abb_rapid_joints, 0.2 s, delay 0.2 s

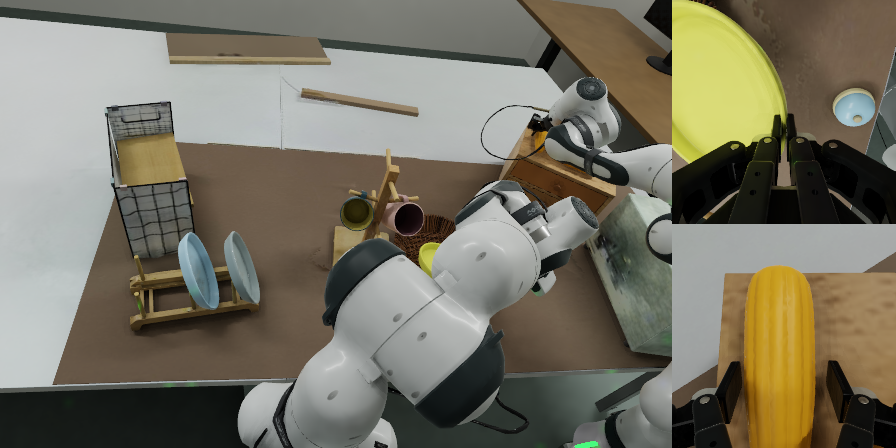R joints -6 40 8 -66 -34 132 50, 863 -438 198, 49 -32 -81, -55 -83 0, 66. L joints -23 -6 -36 -125 11 113 36, 306 7 151, 15 21 -97, -98 15 -12, 7. Camera -212 522 966, 64 -21 -74, -11 -98 18
T_ROB_R: MoveAbsJ [-6.5,40.2,8.2,-66.1,-33.6,132.4,49.6], vmax, fine, tool0;
T_ROB_R: g_MoveTo 66.0;
T_ROB_L: MoveAbsJ [-23.0,-6.5,-36.2,-124.8,11.5,112.6,35.9], vmax, fine, tool0;
T_ROB_L: g_MoveTo 7.1;

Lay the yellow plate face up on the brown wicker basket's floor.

T_ROB_R: g_MoveTo 66.5;
T_ROB_L: MoveAbsJ [-21.8,2.0,-36.4,-122.7,22.1,122.3,19.6], vmax, fine, tool0;
T_ROB_L: g_MoveTo 0.3;
